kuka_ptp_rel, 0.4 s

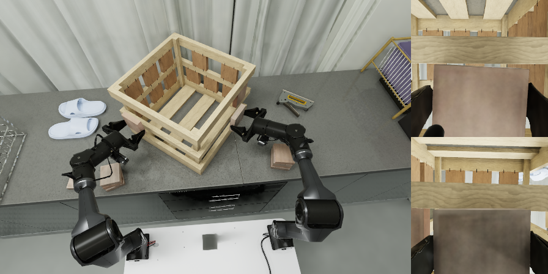R joints -7 82 -64 79 56 86, 378 -145 202, 59 74 -32, -79 62 -3, 77. L joints 24 78 -58 -79 59 -85, 377 254 204, 77 -56 -31, 59 80 4, 77. Camera -88 1 882, 51 -2 -86, -7 -100 -2

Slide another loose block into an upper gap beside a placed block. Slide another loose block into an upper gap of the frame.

R: PTP_REL {A1 -0.11, A2 -0.02, A3 -0.02, A4 -0.04, A5 0.01, A6 0.33}
R: GRIP(59.7)
L: PTP_REL {A1 -0.06, A2 0.16, A3 0.33, A4 -0.70, A5 -0.03, A6 0.62}
L: GRIP(60.3)
